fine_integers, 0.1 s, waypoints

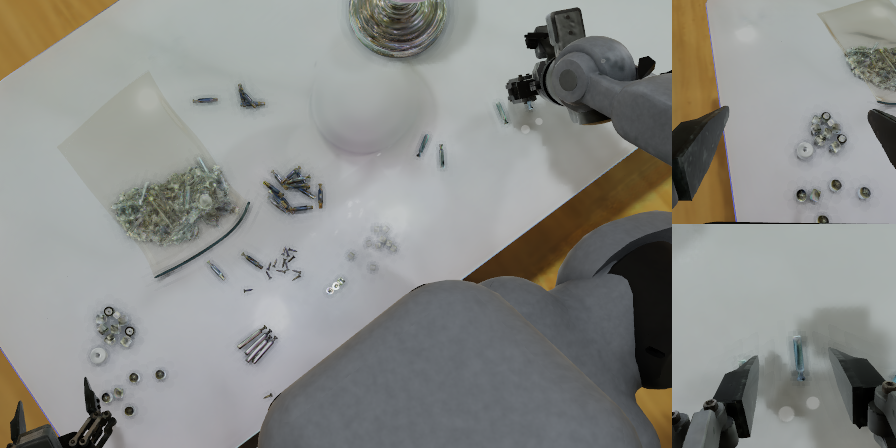R 274 -486 44, 24 -10 -97, -39 -92 0, 51. L 301 329 195, 79 -24 -57, -28 -96 1, 88. Camera 100 16 1420, 13 -10 -99, -59 -80 0
27447,-48586,4443,30048,-6135,3937,5054,30063,32857,19484,26399,-3771,13819,8820

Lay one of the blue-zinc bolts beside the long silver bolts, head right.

27207,-48752,3956,30031,-6118,3950,1978,30063,32857,19484,26399,-3771,13819,8820
